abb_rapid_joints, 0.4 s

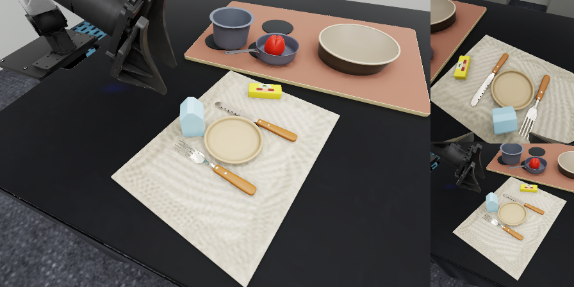R joints -23 111 91 -25 -30 -29, 487 -136 139, 76 22 -61, 31 -95 3, 74. Camera 702 -392 374, -25 53 -81, 92 40 -2
MoveAbsJ [-23.3,110.7,90.7,-24.6,-30.5,-29.2], vmax, fine, tool0;
g_MoveTo 74.0;

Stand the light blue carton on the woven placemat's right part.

MoveAbsJ [-25.0,115.0,88.5,-20.4,-33.1,-30.6], vmax, fine, tool0;
g_MoveTo 73.9;
